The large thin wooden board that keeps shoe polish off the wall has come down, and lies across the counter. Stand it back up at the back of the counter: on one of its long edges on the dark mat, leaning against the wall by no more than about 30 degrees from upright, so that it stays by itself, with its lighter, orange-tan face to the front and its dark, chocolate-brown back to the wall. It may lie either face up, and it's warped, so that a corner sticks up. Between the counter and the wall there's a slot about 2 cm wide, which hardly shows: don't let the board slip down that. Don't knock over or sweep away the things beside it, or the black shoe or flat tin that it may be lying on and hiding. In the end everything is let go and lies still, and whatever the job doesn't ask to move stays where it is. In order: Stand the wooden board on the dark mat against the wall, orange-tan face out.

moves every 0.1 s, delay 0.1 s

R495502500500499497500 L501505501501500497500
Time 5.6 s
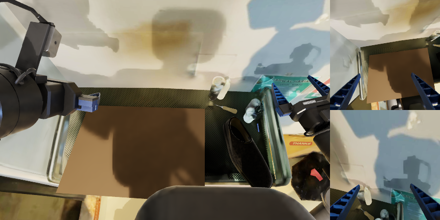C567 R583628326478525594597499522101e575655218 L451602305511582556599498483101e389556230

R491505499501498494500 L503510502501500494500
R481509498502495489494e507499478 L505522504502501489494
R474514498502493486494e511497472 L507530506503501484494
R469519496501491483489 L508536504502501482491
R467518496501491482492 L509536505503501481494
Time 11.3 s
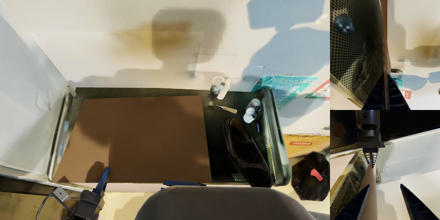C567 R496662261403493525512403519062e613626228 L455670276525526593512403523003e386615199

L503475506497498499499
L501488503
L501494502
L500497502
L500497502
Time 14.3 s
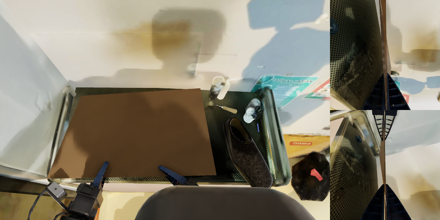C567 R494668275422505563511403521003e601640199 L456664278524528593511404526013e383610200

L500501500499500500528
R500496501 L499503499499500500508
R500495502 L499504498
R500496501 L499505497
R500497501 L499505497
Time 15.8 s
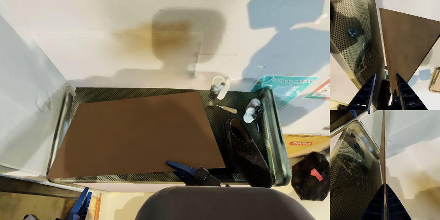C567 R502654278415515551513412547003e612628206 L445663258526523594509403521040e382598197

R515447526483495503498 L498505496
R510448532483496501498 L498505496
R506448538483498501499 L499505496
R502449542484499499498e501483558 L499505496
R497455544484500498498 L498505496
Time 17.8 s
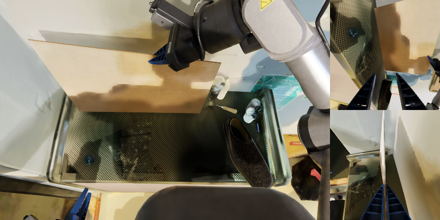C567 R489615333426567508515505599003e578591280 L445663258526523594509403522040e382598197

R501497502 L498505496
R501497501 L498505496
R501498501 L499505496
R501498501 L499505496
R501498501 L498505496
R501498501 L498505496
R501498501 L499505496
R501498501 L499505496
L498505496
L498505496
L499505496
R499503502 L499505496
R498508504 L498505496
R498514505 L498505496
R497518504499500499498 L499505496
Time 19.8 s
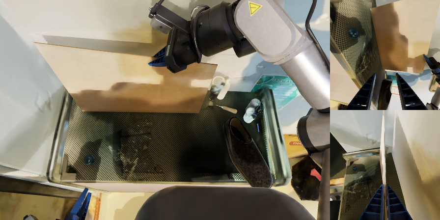C567 R489620335426567509516504599014e578591280 L445663258526523594509403522040e382598197

R501502499 L499505496
R501503499 L498505496
R501503499 L498505496
R501504503501502499512 L499504497
R501506506503504498512 L499503498
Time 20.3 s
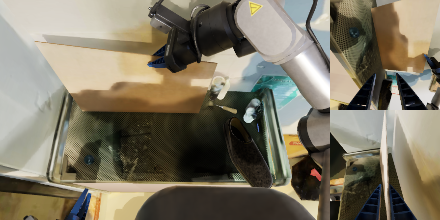C567 R488619336426566511517503599020e579591280 L445663258526524594509403522040e382598197

R502509509505506498519 L499503498
R502510511506508497513 L499504497
R502510511507509497519 L499504497
R501509510507508497513 L499504497
R505508510506508497507 L499503498
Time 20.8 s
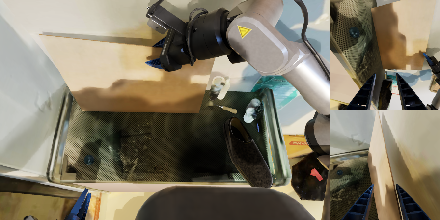C567 R488621343431566530531490595050e582591278 L445663258526524594509403522040e382598197

R507506510506508497500 L499503498
R512499504504504498500 L499503497
R515494498 L499504497
R520488496 L499504497
R522484493 L499503498
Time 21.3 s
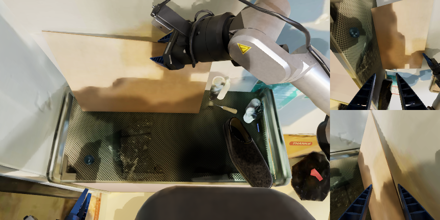C567 R494618344434565538537484592051e588589275 L445663257526524594509403522040e382598197

R525480483 L499503498
R526477474 L499503498
R521481466 L499503497
R517485462 L499503497
R511492470 L499503498
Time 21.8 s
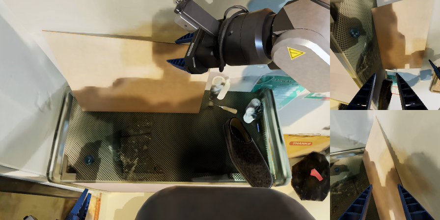C567 R504607330434565538537484592051e598584269 L445663257525524594509403522040e382598197

R508496482e510502492 L499503499
R505502492e504505497 L499502499
R502503498 L499502499
R502504500 L499502498
R502503500 L499502499
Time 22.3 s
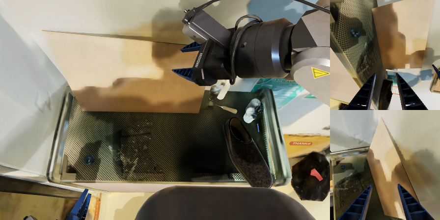C567 R507605326434565538537484591051e602584266 L445664257525525593510403523040e382598197

R501503500 L499502499
R501503500 L499502499
R501503500 L499502499
R501503500 L499502499
R501503500
R501503500
R501502500
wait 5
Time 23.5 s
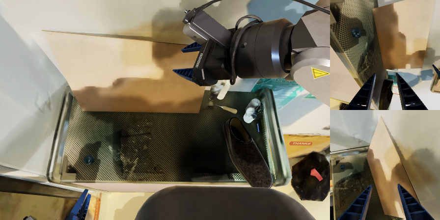C567 R507606326434565538537484591051e602584266 L445664257525525593510403523040e382598197

hold
hold
hold
hold
hold
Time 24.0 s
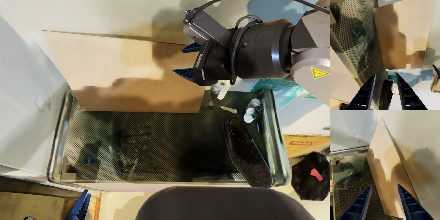C567 R507606326434565538537484591051e602584266 L445664257525525593510403523040e382598197

hold
hold
hold
hold
hold
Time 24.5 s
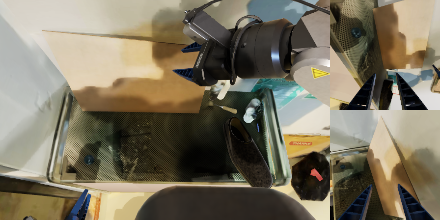C567 R507606326435565538537484591051e602584266 L445664257525525593510403523040e382598197

done
